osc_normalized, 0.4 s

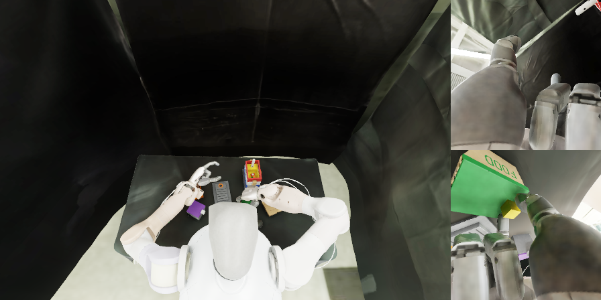R 365 -86 59, -18 20 -96, -70 -72 -2, 22, tips -45 -81 198, -41 -110 196, -22 -78 97, -3 -80 91, 16 -85 80. L 503 56 209, 13 -99 -8, 99 13 1, 68, tips -54 59 199, -51 139 199, -25 78 97, -3 80 93, 15 86 83. Camera -113 10 1352, 56 0 -83, 0 -100 -1

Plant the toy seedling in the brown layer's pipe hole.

[0.006, -0.008, 0.038, 0.000, 0.002, -0.009, 0.30, -0.013, 0.023, 0.008, -0.011, -0.030, 0.010, 0.000, 0.000, 0.000, 0.000, 0.000, 0.000, 0.000, 0.000, 0.000, 0.000, 0.000, 0.000, 0.000, 0.000, 0.000, -0.45, 0.000, 0.000, 0.000, 0.000, 0.000, 0.000, 0.000, 0.000, 0.000, 0.000, 0.000, 0.000, 0.000, 0.000, 0.000]
